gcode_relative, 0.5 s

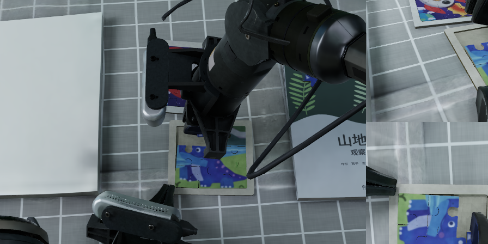R 297 18 39, 2 30 -95, 100 0 2, 6. L 210 50 14, 88 -23 -42, -26 -97 -1, 0. Camera -25 19 711, 43 2 -90, 1 -100 -2

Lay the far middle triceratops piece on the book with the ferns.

T1 G91 G1 X17.7 Y-35.0 Z10.1 A-0.6 B-0.1 C0.7 S2.0
